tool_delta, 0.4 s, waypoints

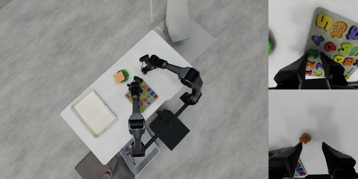R 127 891 284, 0 100 0, 89 0 46, 59. L 6 924 110, 1 100 0, 89 -1 -45, 39. Camera 943, 0 99 12, 100 0 0

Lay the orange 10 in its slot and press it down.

R500500500500500500501 L499503499500500500504
